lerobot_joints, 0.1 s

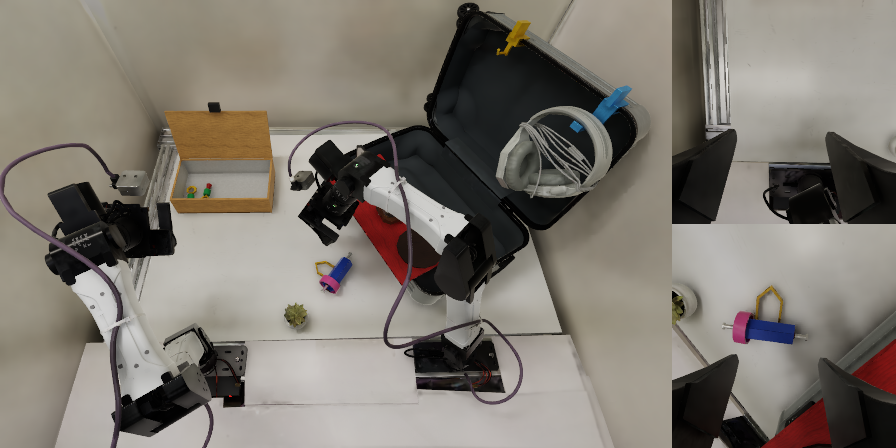R joints 43 109 104 -65 -12 -15, 274 -5 172, 10 38 -92, 88 -46 -9, 72. L joints 30 55 76 -73 18 22, 192 369 278, 67 2 -74, 3 -100 -1, 80. Camera -180 5 950, 52 -2 -86, -2 -100 2
{"right_j1.pos": 43.5, "right_j2.pos": 108.9, "right_j3.pos": 103.6, "right_j4.pos": -64.9, "right_j5.pos": -12.1, "right_j6.pos": -15.2, "right_grip.pos": 83, "left_j1.pos": 30.4, "left_j2.pos": 54.9, "left_j3.pos": 76.3, "left_j4.pos": -72.9, "left_j5.pos": 18.5, "left_j6.pos": 22.2, "left_grip.pos": 92}

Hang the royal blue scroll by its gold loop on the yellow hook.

{"right_j1.pos": 47.9, "right_j2.pos": 118.2, "right_j3.pos": 108.8, "right_j4.pos": -70.1, "right_j5.pos": -8.1, "right_j6.pos": -10.8, "right_grip.pos": 84, "left_j1.pos": 30.4, "left_j2.pos": 54.9, "left_j3.pos": 76.3, "left_j4.pos": -72.9, "left_j5.pos": 18.5, "left_j6.pos": 22.2, "left_grip.pos": 93}
